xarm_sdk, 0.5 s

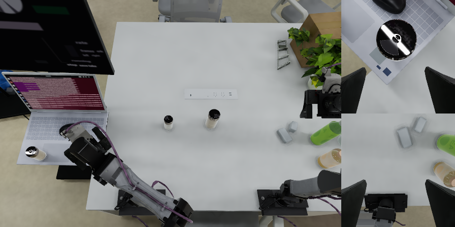R 267 -359 315, 45 -2 -89, 0 -100 2, 87. L 158 497 234, 61 56 -56, 70 -71 4, 87. Camera -124 193 1064, 46 -1 -89, 0 -100 1
right.set_servo_cartesian([267.0, -358.7, 315.4, 179.0, -26.7, 0.4])
right.set_gripper_position(850)
left.set_servo_cartesian([157.9, 496.8, 233.6, 176.1, -55.8, 47.6])
left.set_gripper_position(850)

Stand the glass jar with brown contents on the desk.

left.set_servo_cartesian([192.9, 528.7, 191.0, 175.8, -54.7, 48.1])
